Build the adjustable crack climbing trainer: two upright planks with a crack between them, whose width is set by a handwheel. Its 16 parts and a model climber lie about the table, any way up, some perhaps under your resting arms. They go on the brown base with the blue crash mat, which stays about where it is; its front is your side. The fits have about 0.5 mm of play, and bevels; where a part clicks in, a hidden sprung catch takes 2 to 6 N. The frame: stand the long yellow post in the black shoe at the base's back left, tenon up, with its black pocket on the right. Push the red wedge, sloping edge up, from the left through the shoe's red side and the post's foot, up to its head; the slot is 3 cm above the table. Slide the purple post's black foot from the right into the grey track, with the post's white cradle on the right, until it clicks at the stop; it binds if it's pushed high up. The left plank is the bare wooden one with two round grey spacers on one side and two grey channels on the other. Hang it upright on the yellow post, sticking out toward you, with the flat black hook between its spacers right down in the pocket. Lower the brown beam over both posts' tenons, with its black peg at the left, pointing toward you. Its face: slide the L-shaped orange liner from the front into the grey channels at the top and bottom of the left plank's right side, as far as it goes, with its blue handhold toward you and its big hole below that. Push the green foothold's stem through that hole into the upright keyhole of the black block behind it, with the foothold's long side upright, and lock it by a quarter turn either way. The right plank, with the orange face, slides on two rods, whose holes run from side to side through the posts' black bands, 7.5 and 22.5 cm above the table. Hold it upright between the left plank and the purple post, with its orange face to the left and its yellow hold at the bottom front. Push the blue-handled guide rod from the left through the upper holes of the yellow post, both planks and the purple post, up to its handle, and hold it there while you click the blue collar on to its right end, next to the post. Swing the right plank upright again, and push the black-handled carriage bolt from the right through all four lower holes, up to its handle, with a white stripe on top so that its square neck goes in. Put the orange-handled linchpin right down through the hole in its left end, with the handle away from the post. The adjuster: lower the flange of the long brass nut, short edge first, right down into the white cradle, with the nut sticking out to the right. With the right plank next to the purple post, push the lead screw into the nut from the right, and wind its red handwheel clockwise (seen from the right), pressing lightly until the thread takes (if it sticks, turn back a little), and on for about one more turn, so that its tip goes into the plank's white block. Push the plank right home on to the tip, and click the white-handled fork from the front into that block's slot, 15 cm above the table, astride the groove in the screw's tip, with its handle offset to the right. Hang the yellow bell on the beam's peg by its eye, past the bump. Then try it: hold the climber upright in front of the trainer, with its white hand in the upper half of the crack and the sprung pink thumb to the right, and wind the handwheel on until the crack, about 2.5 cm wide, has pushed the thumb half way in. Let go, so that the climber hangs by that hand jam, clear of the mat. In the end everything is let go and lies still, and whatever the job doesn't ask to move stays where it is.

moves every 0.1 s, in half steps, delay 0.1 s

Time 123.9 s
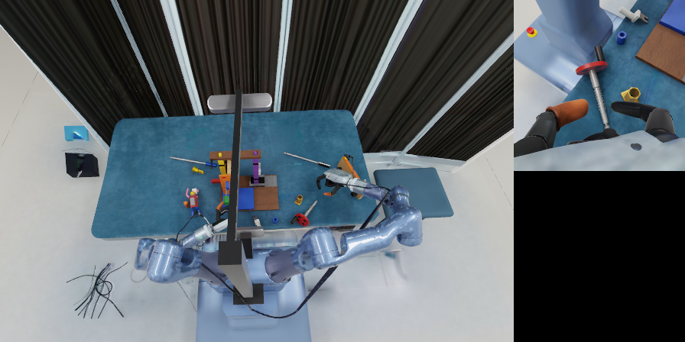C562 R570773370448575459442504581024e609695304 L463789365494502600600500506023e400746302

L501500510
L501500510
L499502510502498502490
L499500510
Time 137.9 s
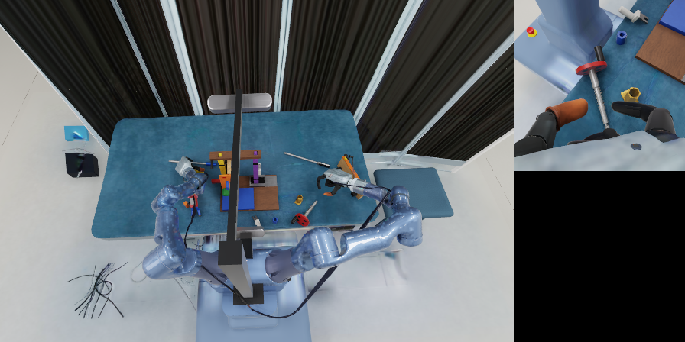C562 R570773370448575459442504581025e609695304 L419812426559568543428521566092e420720342

L496464502
L496452504
L496450504
L496470502
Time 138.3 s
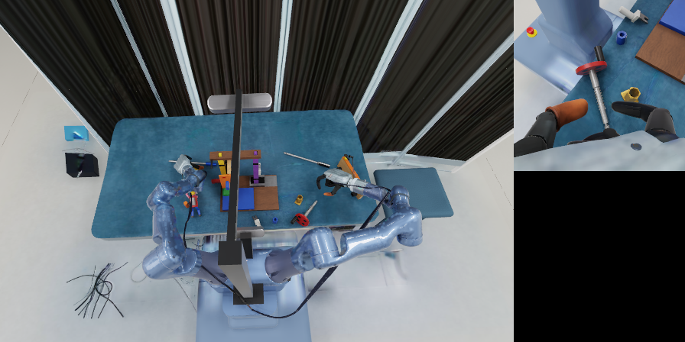C562 R570773370448575459442504581025e609695304 L419805426559568543428521566092e417715343

L496488502e502484506
Le506492504
hold
hold
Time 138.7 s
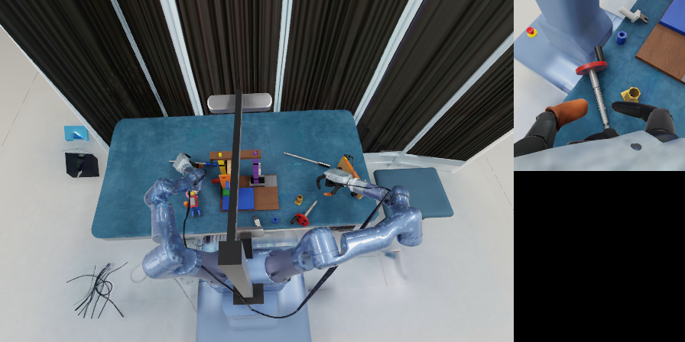C562 R570773370448575459442504581025e609695304 L419804426559568543428521566092e417713344

hold
L512500505497512510460
L526504507497522518460
L532502510499526522464
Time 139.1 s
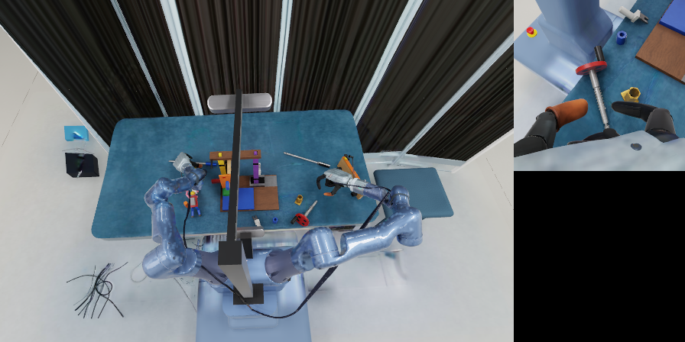C562 R570773370448575459442504581025e609695304 L420804427558572538432517571055e418712345

L528504506497528522487
L522502505497528524495
L518500505497528524500
L520500505497528524500
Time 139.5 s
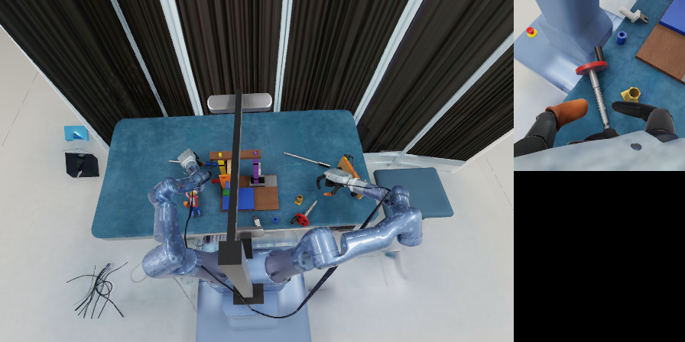C562 R570773370448575459442504581025e609695304 L425804428551582526445509583040e422713346

L518500505499528524500
L520502503499528522500
L518504503497528524500
L518504503497528524500e530490508
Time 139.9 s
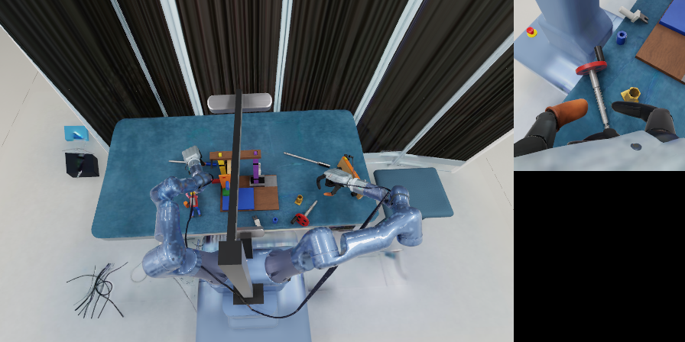C562 R570773370448575459442504581025e609695304 L428804429540590515461502592040e425712346

L518502503497528522500e532490508
L516502503497528524500
L518504503497528524500
L518506503497528524500
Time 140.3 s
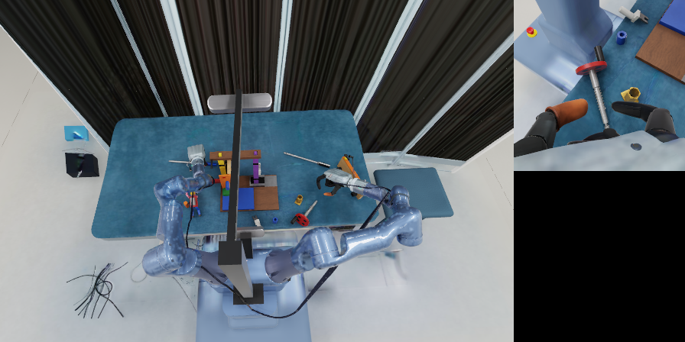C562 R570773370448575459442504581025e609695304 L432805430527596507479499598040e429711347

L518504503497528524500
L518508503497528524500e536502502
L520510503499526522500e542504500
L514508501499518516500
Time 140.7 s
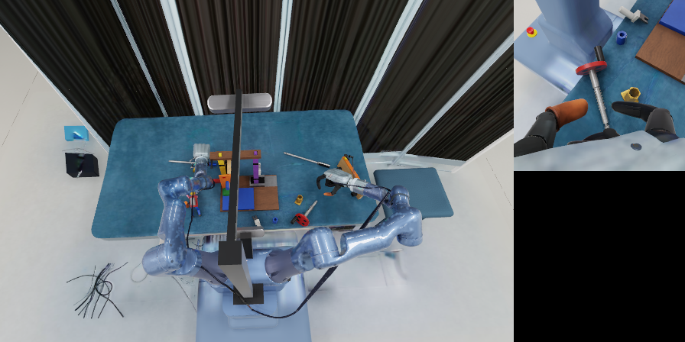C562 R570773370448575459442504581025e609695304 L435806430512599501498499600040e433711347

L512508499497512510500
L510510501498510508500
L512512501500510508500
L512514499500510508500e530514496
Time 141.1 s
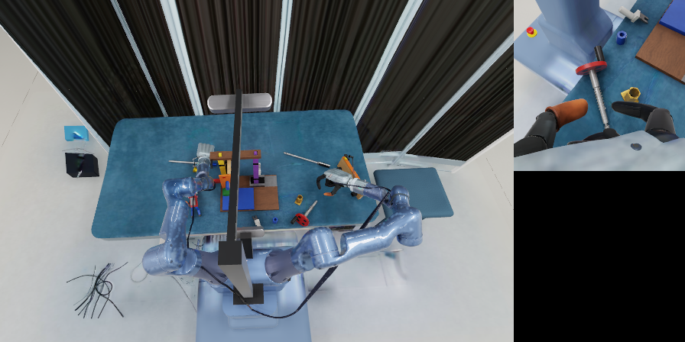C562 R570773370448575459442504581025e609695304 L437807431506600500506500600040e437713347

L510514499500508508500e534512496
L508506500500506508500
L504502498
hold
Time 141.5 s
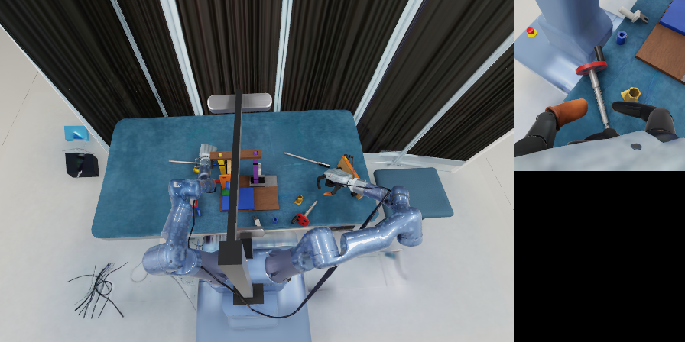C562 R570773370448575459442504581025e609695304 L438809430503600499509501600040e440715346

hold
hold
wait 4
L508512500500502498500
L516524499
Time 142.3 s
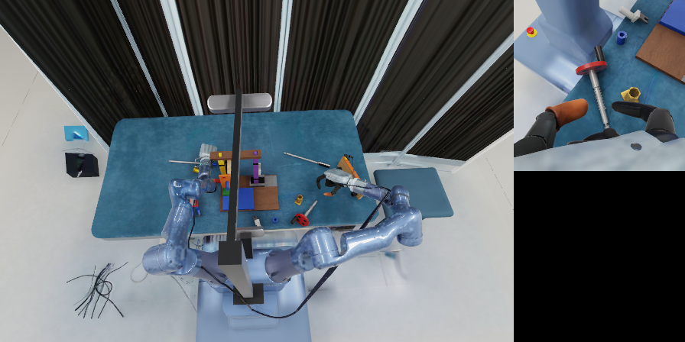C562 R570773370448575459442504581025e609695304 L439809431503600500510500600040e441716346

L516532493
L516528493
L512522497e519522489
L510518497e519520489
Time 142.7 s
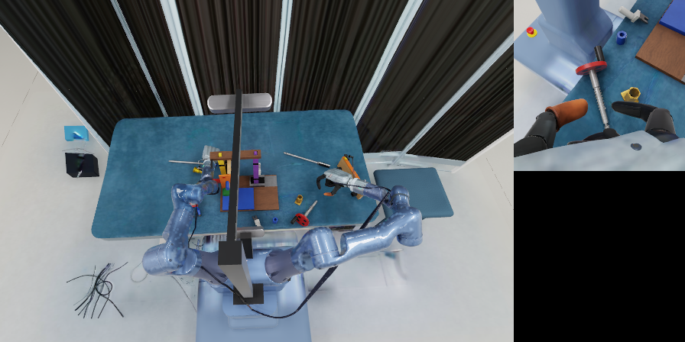C562 R570773370448575459442504581025e609695304 L441814430503600500509500600040e442721344

L510514497
L508512496
L502508498498500500462
L500506496498500500462
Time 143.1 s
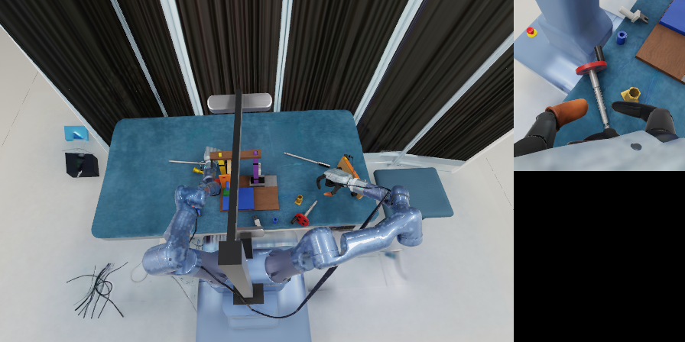C562 R570773370448575459442504581025e609695304 L443816430503600499510501599017e443723343

L500500500498500500488
L500500500500500500487
L500500500500500500487
L500494500
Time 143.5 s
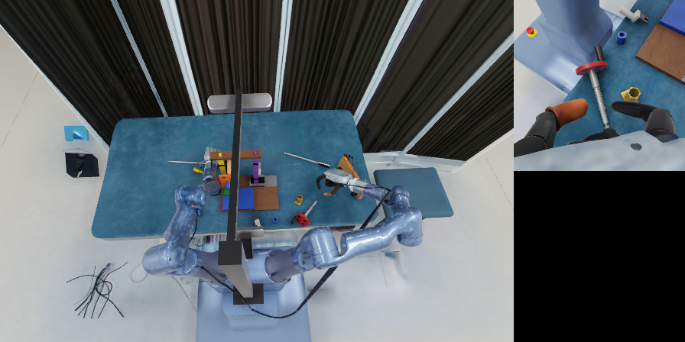C562 R570773370448575459442504581025e609695304 L443816430503600499510501599017e444723343

L500486500
L500468502
L500454506
L500466508
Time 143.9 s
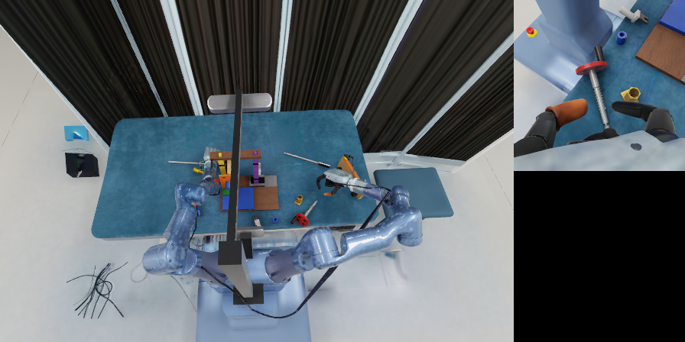C562 R570773370448575459442504581025e609695304 L443812429503600498510502599017e445719344

L500484506e512488503
Le510498499
hold
hold
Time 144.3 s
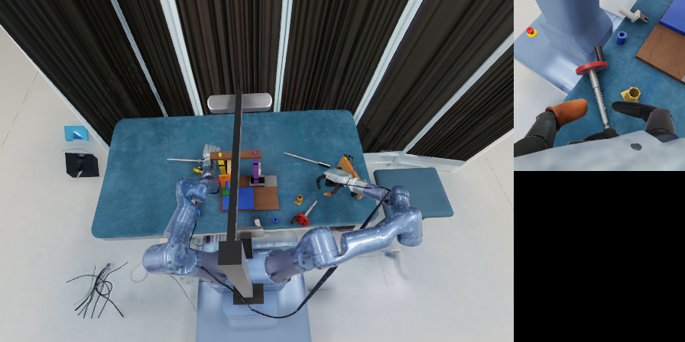C562 R570773370448575459442504581025e609695304 L442810430503600499510501599017e446715346

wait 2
L498484496
L495468490504500500490
L479442477512490495490
L470430464515480487490
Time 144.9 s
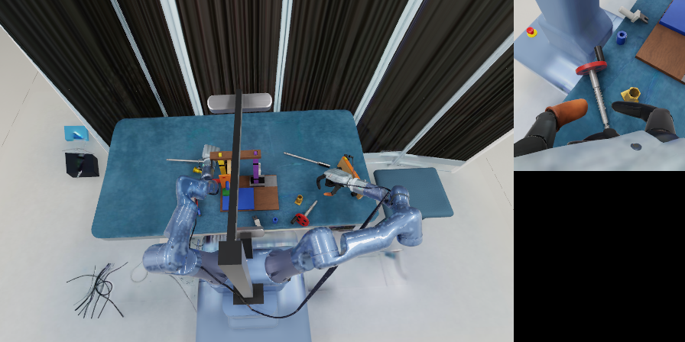C562 R570773370448575459442504581025e609695304 L441805426505600502508498600017e447709347

L460428454513474481490e516436507
L458428454513472477490e512440503
L454436453509474478490
L458442458507476474490
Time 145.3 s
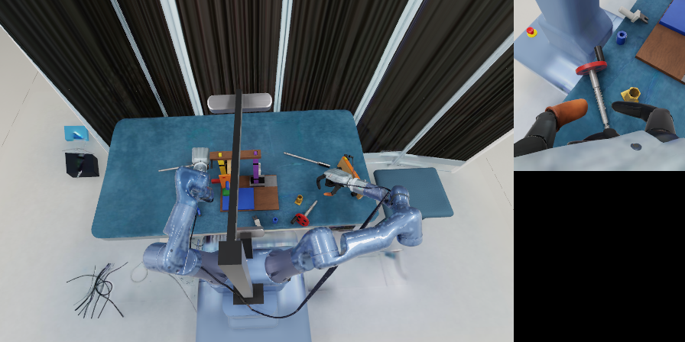C562 R570773370448575459442504581025e609695304 L434792416520597511488491599017e448697348

L462446464506476472490
L464450466504476472490
L464456470500476470490
L465460472498478470490e470448494
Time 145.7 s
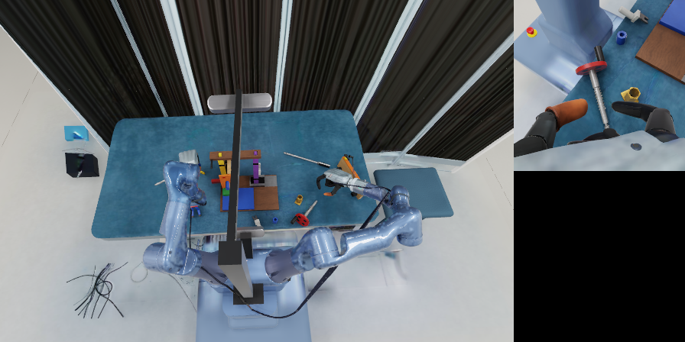C562 R570773370448575459442504581025e609695304 L427783409538591518470494595017e442687348

L467464476496478470490e470448490
L469468478496478472490
L471468482496476470490
L471472482494476470490
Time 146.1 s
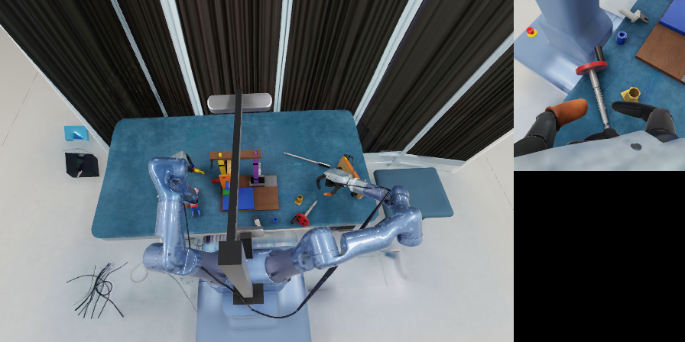C562 R570773370448575459442504581025e609695304 L421776404553582522455506589017e434677346

L473474486492476469490
L473474488492476469490
L472476490492476469490
L472478490492476471490
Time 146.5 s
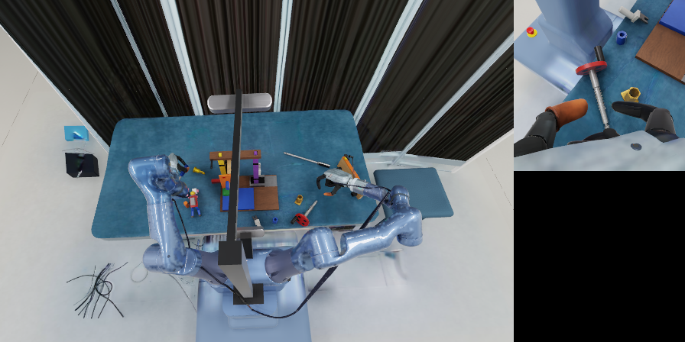C562 R570773370448575459442504581025e609695304 L416772401566570527444522580017e425667341

L474480493492476471490
L476478495492476471490e448470465
L474480497492474471490e452474465
L474480499492472471490
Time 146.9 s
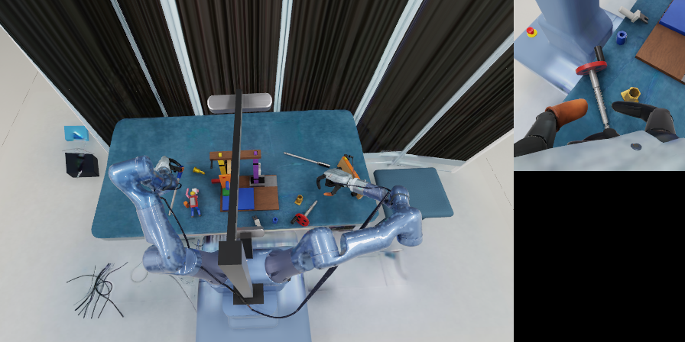C562 R570773370448575459442504581025e609695304 L412769399574559534437540567017e417661336

L478484501493476478490
L482488501495480482490
L486490501495484482490
L490492499497488488490
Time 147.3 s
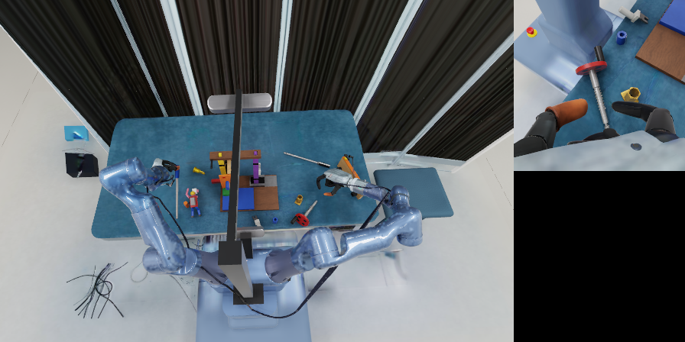C562 R570773370448575459442504581026e609695304 L409767399576549542436552556017e414658333

L492494500498494496490
hold
hold
L498498502
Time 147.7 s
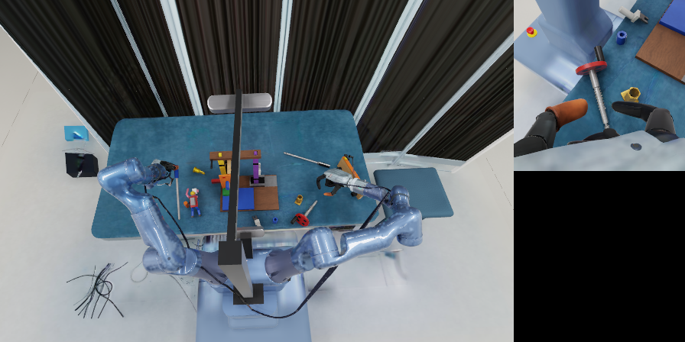C562 R570773370448575459442504581026e609695304 L408767399576549543435554554017e414658332

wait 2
L490496501497488488490
L482492499491476477490
L476490499491472475490
L480490501491474475490
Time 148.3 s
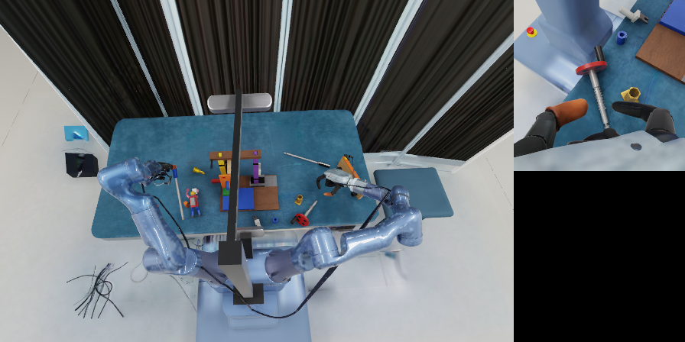C562 R570773370448575459442504581026e609695304 L404765399575541551436564543018e416657332

L482494499489472475490
L482494501489472477490
L484498499491474477490
L482498499491474477490
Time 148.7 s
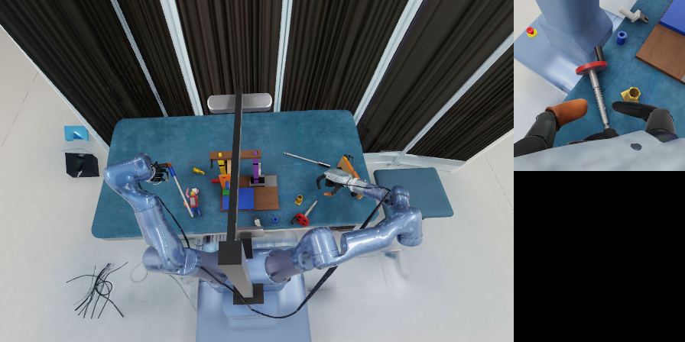C562 R570773370448575459442504581026e609695304 L400763399570532564441576526018e418658334

L480498499491470475490
L480498499493470478490
L480500499493472478490
L478502499495470478490
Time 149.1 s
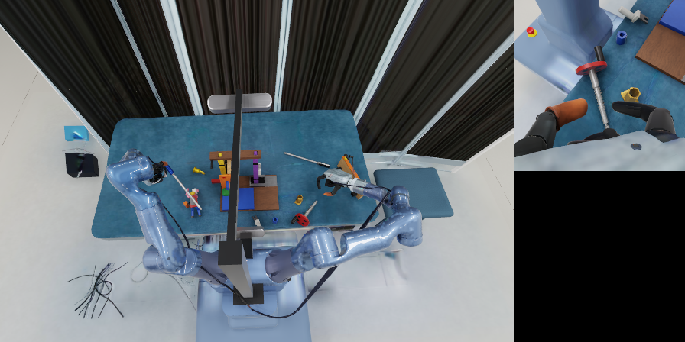C562 R570773370448575459442504581026e609695304 L396762399559524577451587510018e418660336

L478502499497470480490
L480502497497470480490
L480500499497468480490
L480500499499468480490
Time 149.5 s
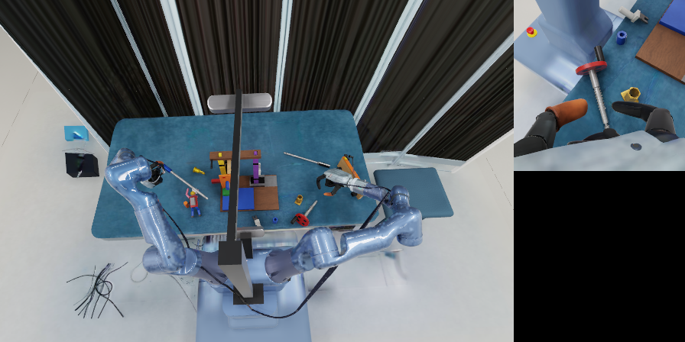C562 R570773370448575459442504581026e609695304 L391762399543518589463593499018e415663336

L482502499503470480490
L482502499503468478490
L484500499505466478490
L488500499507468480490
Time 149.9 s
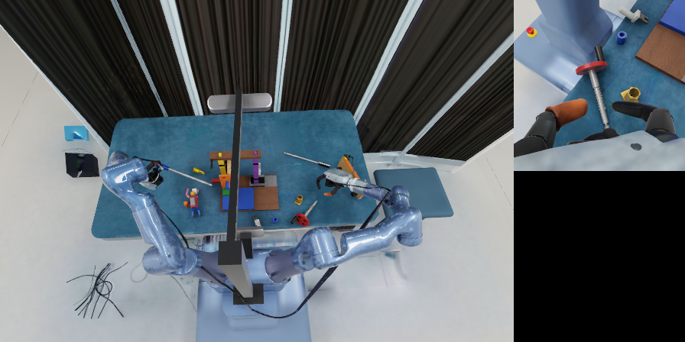C562 R570773370448575459442504581026e609695304 L387762399524511597478597494018e412663335

L492500498509468480490
L494500498511468481490
L502500498509474482490
L510502499505480486490
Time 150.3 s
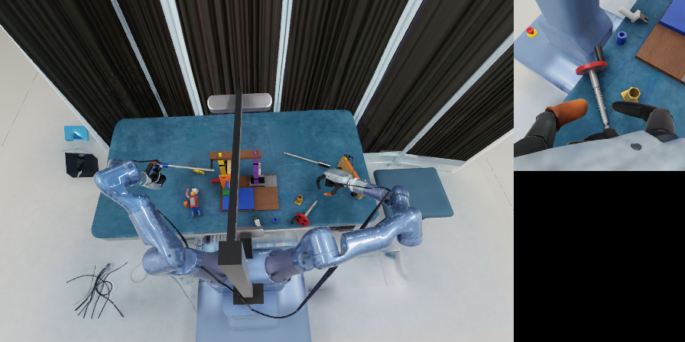C562 R570773370448575459442504581026e609695304 L387762399504502600492600498018e409663333

L514502499503482486490
L510500499503488490490
L506500500
L500500498
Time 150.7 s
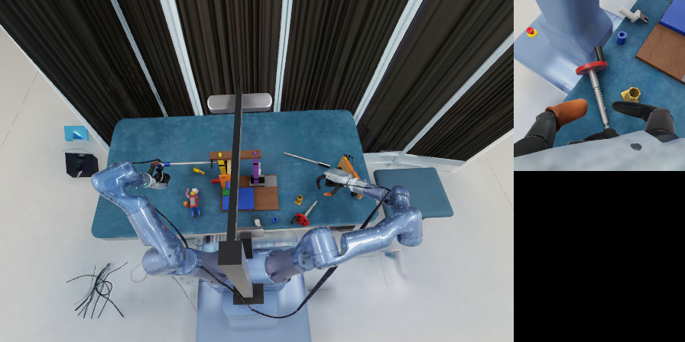C562 R570773370448575459442504581026e609695304 L388762399496501600498600499018e408662332

hold
hold
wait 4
L504500498502500500490
L510500499504500502490
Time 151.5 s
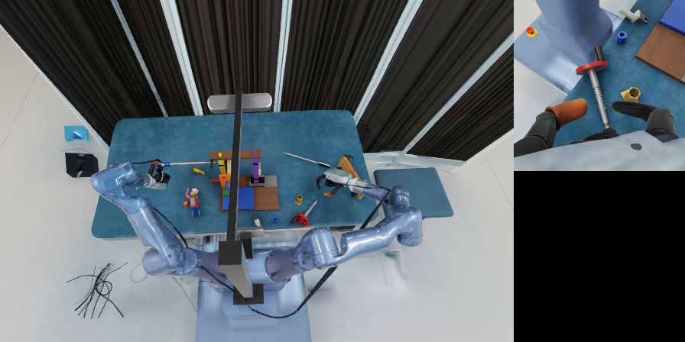C562 R570773370448575459442504581026e609695304 L389762399496500600498600500018e408661332

L512500497504500500490
L512500497504500500490
L508500498
L508500498
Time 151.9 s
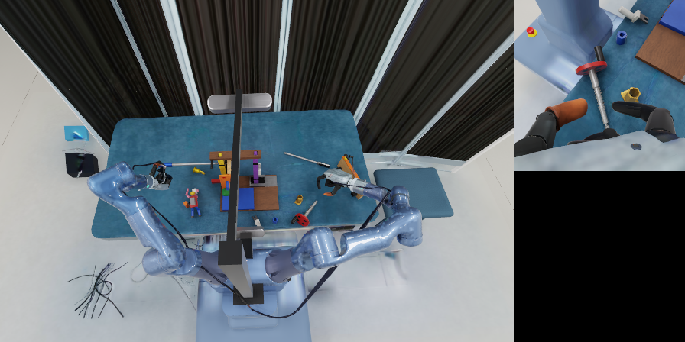C562 R570773370448575459442504581026e609695304 L391762398496498600497600502018e407661330

L510500501
L512498503
L514498503
L516500503
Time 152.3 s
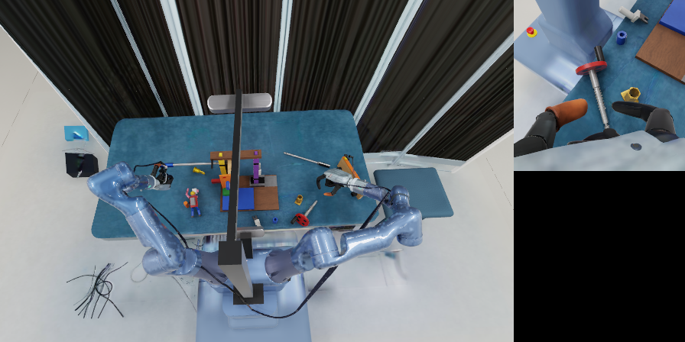C562 R570773370448575459442504581026e609695304 L392762398495498600496600502018e407660330

L522500501
L526500501
L530500502
L536500502500506496490
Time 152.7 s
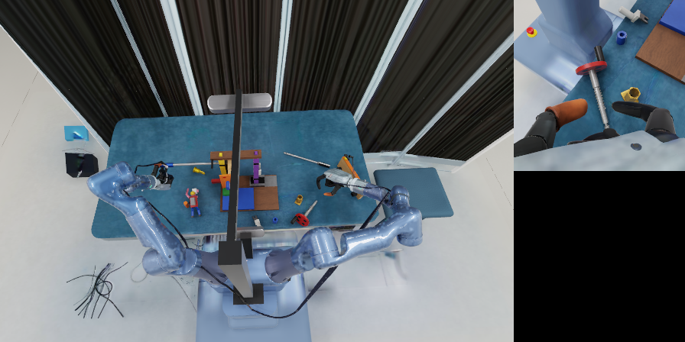C562 R570773370448575459442504581026e609695304 L392762398493497600495600502018e408659330

L540500502500506496490
L500500500500500500490
hold
hold
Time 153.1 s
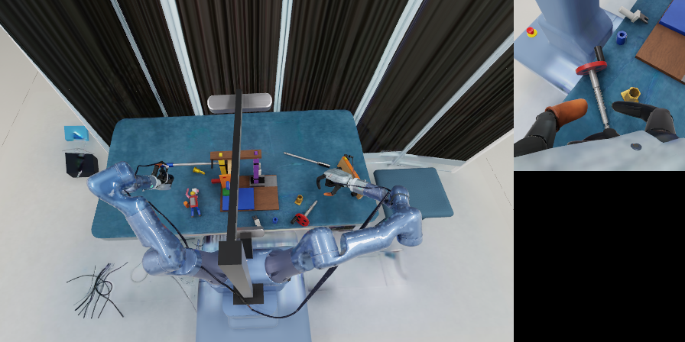C562 R570773370448575459442504581026e609695304 L392762398492497600495600502018e408659330

L504502498
L504502498
L504500500
L504500500
L506500500504500500490
L506498500508498498490
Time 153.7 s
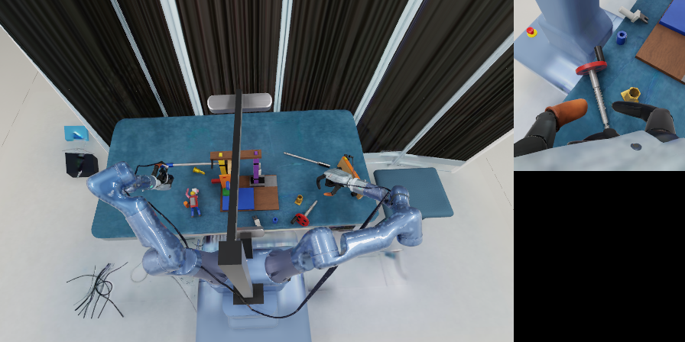C562 R570773370448575459442504581026e609695304 L392762398493496600494600504018e407659329

L510500499
L514500501
L518498503
L522498503
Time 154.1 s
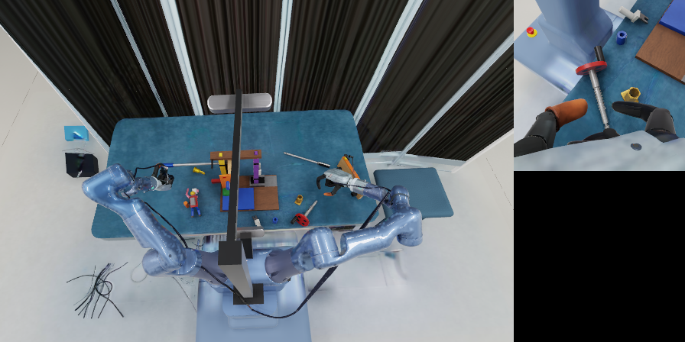C562 R570773370448575459442504581026e609695304 L392762398490494599495600505018e405659328

L526498503
L532498504
L536498504500506498490
L540498504500508496490
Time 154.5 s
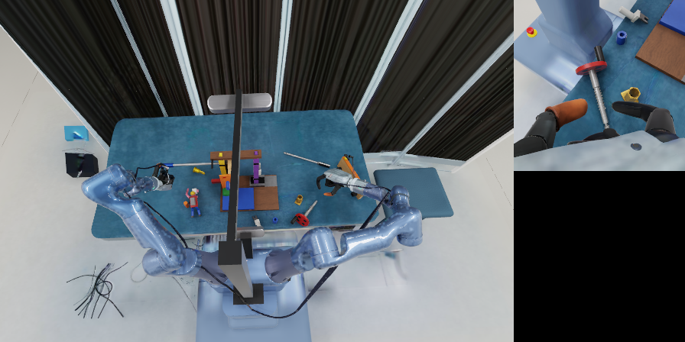C562 R570773370448575459442504581026e609695304 L392762398488494599493600505018e405659327

L500500500500500500490
hold
hold
L504498502
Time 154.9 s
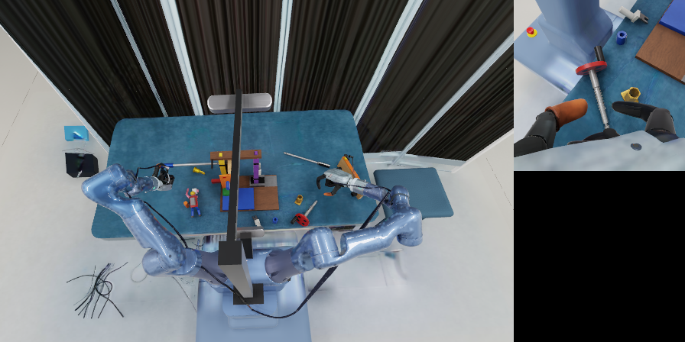C562 R570773370448575459442504581026e609695304 L392762398488494599493600505018e405659327

L504498502
L504500500500504500490
L504500500500508500490
L506500500500508500490
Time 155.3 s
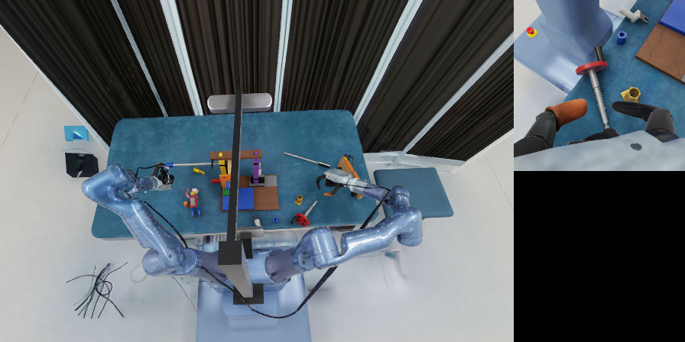C562 R570773370448575459442504581026e609695304 L392762398490494599493600505018e405659327

L508502500
L510502499
L512502499
L512500501
